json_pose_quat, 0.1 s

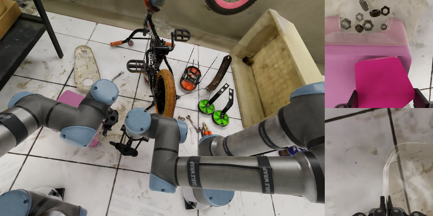R 253 -35 110, 19 -2 -98, 44 90 7, 5. L 314 185 162, 13 40 -91, -92 39 4, 77. Camera -3 2 850, 47 -21 -86, -10 -98 19
{"right": {"position": [0.253, -0.035, 0.110], "rotation": [0.093, 0.229, 0.969, 0.013], "gripper": 0.005}, "left": {"position": [0.314, 0.185, 0.162], "rotation": [0.169, -0.537, 0.815, 0.137], "gripper": 0.077}}

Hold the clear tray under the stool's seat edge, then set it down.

{"right": {"gripper": 0.000}, "left": {"position": [0.321, 0.201, 0.217], "rotation": [0.170, -0.538, 0.815, 0.135], "gripper": 0.037}}
